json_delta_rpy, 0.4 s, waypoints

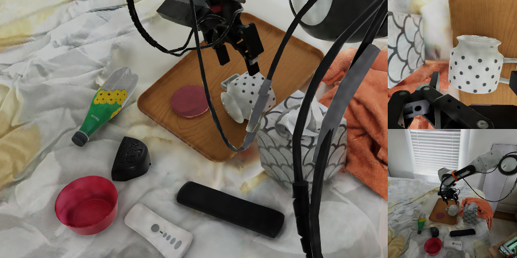R 574 349 108, -29 -17 -94, 62 72 -32, 88. Camera -122 205 862, 57 23 -79, 13 -97 -18

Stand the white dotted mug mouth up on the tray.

{"arm": {"position": {"x": 7.1, "y": -44.4, "z": 6.3}, "rotation": {"roll": 25.9, "pitch": 14.0, "yaw": -3.9}, "grip": 1.00}}
